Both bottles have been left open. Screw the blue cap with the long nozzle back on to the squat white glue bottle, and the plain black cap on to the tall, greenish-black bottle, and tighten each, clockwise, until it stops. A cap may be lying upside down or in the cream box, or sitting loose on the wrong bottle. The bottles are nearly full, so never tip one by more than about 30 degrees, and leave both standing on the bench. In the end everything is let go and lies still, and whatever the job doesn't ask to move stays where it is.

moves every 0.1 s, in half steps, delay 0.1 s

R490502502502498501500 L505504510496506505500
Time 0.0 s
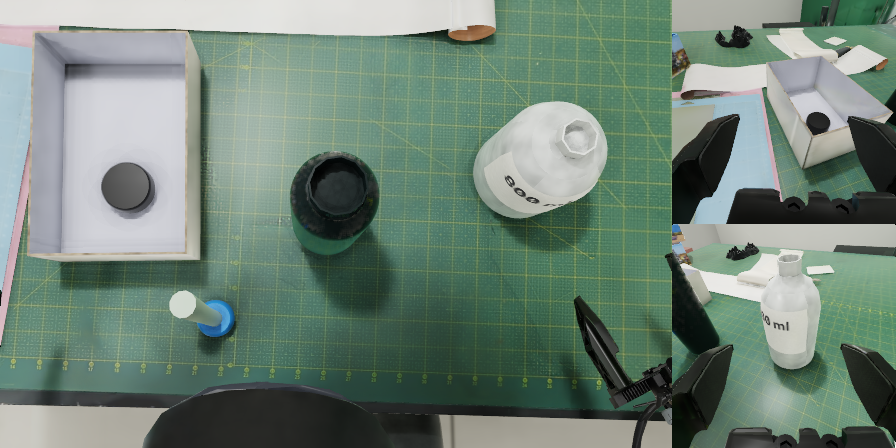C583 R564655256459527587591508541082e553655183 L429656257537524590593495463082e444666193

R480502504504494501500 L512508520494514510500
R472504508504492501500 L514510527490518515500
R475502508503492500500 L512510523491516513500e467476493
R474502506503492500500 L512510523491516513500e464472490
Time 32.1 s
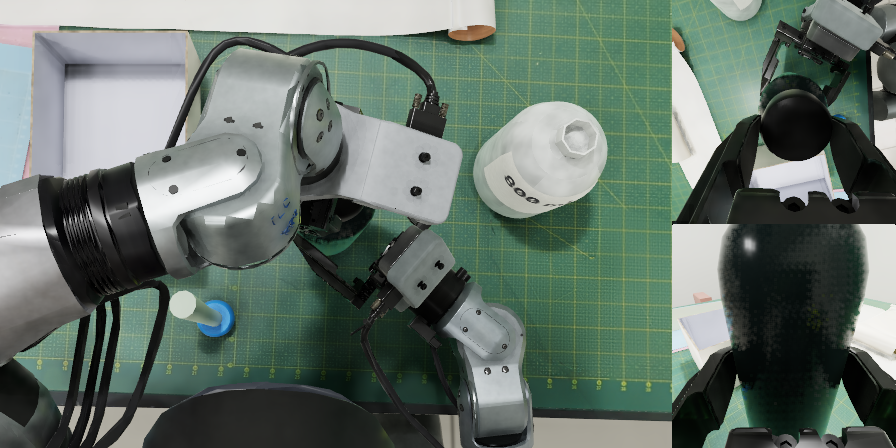C583 R501660273423501564564501577070e541667197 L505639270524597492472499404048e458592251

L500500500500500500490
L500500500500500500490
hold
hold
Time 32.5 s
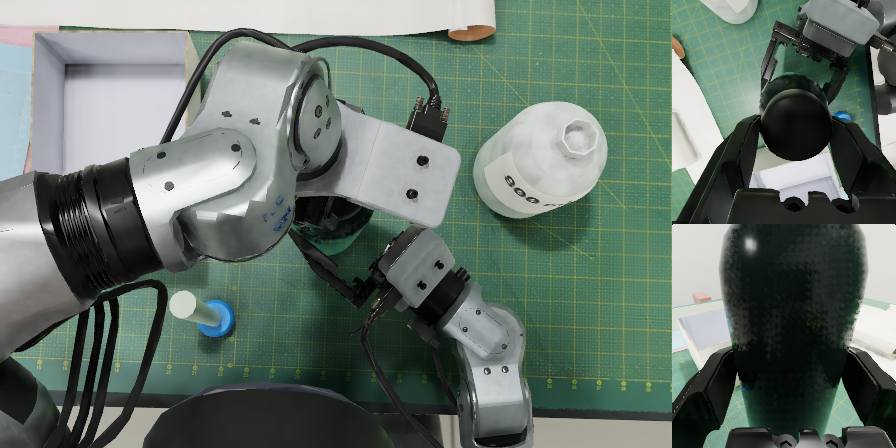C583 R501660273423501564564501577070e541667197 L505639271524597491468499405049e457593251

hold
L500502500500506500490
L501504498500514500490
L501504498500520500490
L500500500500500500490
L500500500500500500490
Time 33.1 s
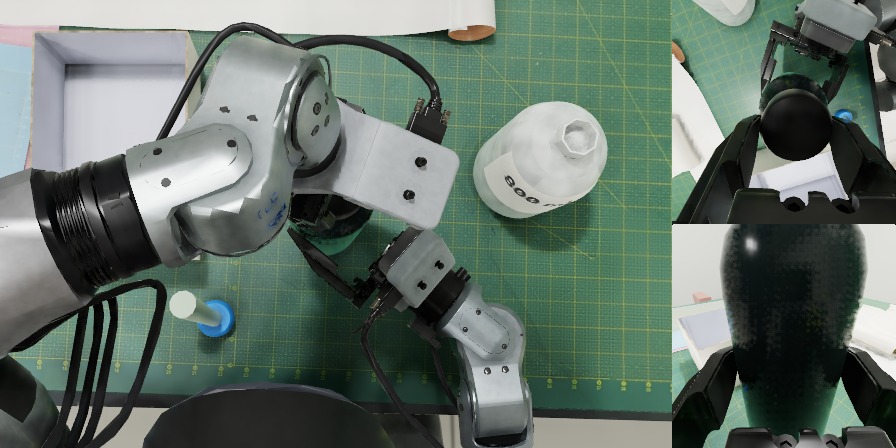C583 R501660273423501564564501577070e541667197 L504639271524597490464499407049e457593251

hold
hold
hold
R500500500500500500514 L500500500500500500527
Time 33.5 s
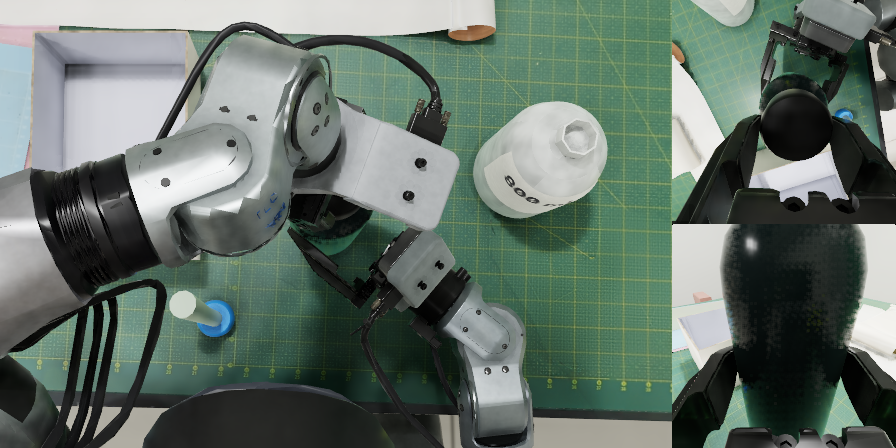C583 R501660273423501564564501577070e541667197 L504639271524597490463499407049e457593251

R500500500500500500514 L500500500500500500527
R511496493500500500511 L500496500500500500523
R519490487 L501490498500500500505
R526486482 L500484500
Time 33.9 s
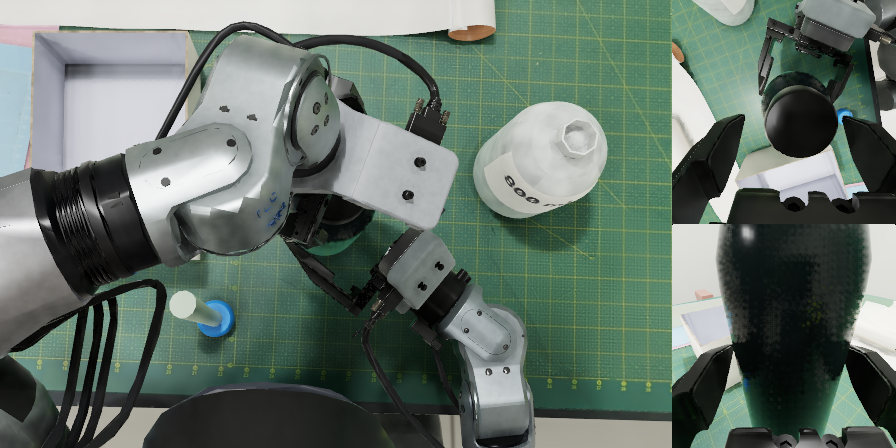C583 R502661272423503563563502577081e542667196 L504639271524597489464499407074e457593251

R521482484 L502484501
R523480485 L502484501
R524480484 L502484501
R527482481 L500484503
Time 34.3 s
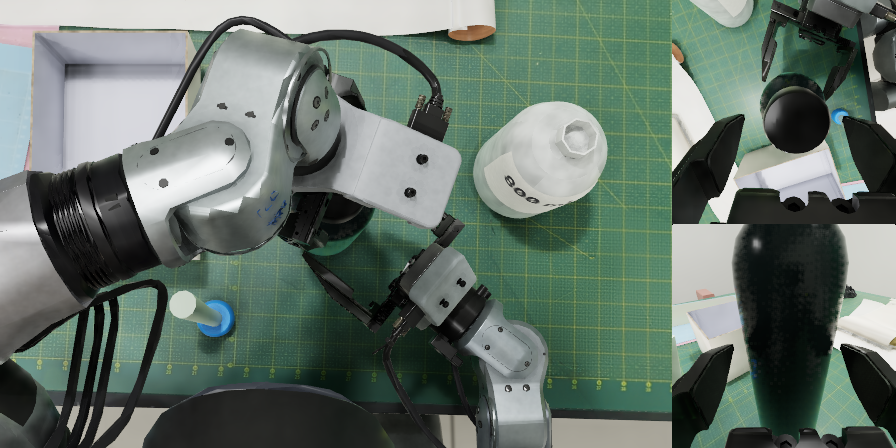C583 R506660269423503563563502577081e543665193 L504637270524596488464498407074e457592251

R527482481 L502484504
R527480481 L502482504
R522482487 L503484503
R514492483503500497500 L497486500502500491500
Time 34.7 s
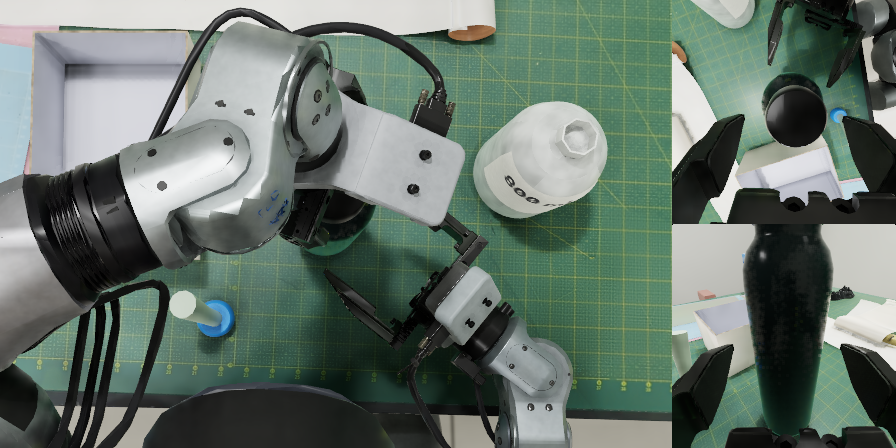C583 R510659265423503563563502577081e545663189 L504634270524596488465498407074e457591250

R508504481500496494500 L493486499499498483500
R506510474498494493500 L490484497497498476500
R507510477498494493500 L494486492495500478500e464502490
R504514477498494493493e517482483 L495490490495500478491e464504490
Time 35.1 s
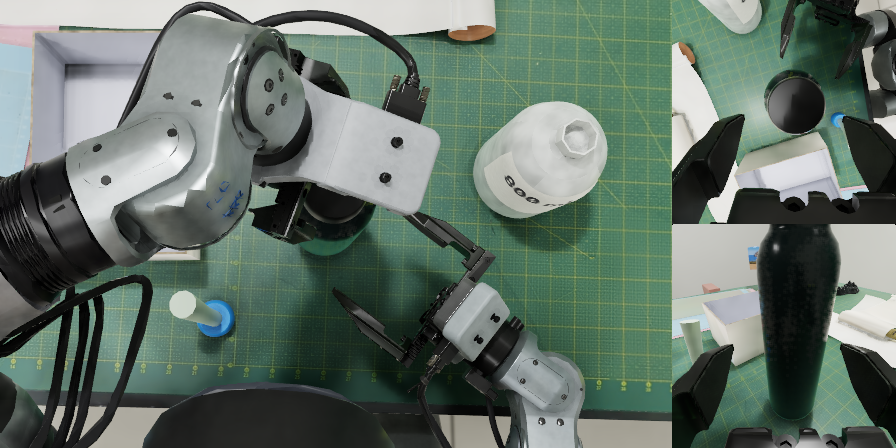C583 R511660261421506561561502579081e546661186 L502632271533594489468500405074e452592249

R500514479498492490493e519482487 L495494490495498478491
R495516475496492492495 L492498494495498475495
R495514478497494495500 L494498492494500476500
R494516476496492492495 L498498490494500476494
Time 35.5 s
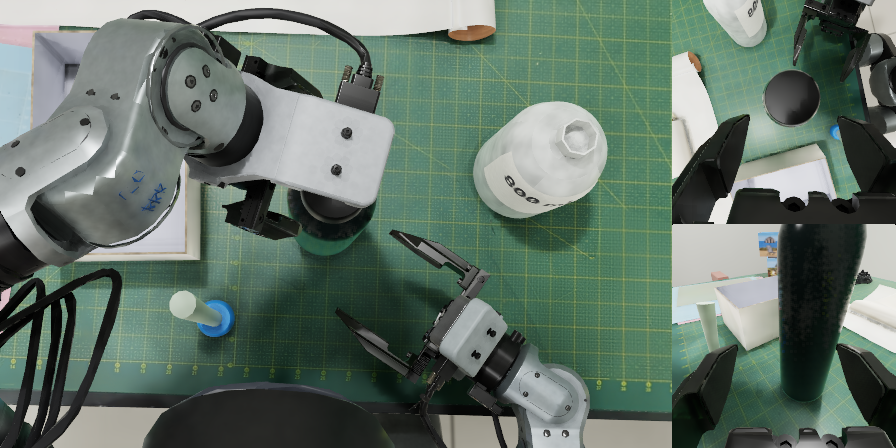C583 R511664257418512556557502582075e548658184 L500631271546588488471501404066e445594248

R493518478498490490495 L498498490497500476494
R491520477496490489500 L498498490497498476500
R490520478496492492500 L498498490497500476500
R488522480495492490495 L498498490497500476495
